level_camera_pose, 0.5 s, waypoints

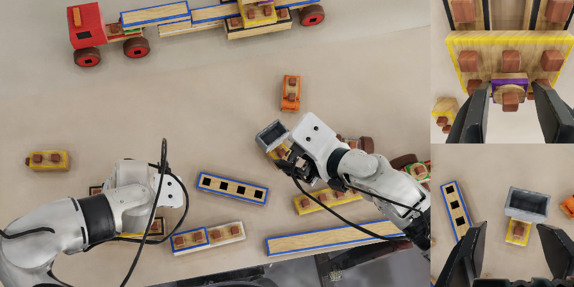R 120 822 260, -57 72 41, 59 0 81, 47. L -161 864 174, -23 97 -2, 7 -1 -100, 36. Camera 929, 0 95 32, 100 0 0
R530706315443572541559500581047 L460716293477597498507499400036

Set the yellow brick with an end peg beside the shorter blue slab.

R530706315443571541559500581047 L461708295475597501506502400035
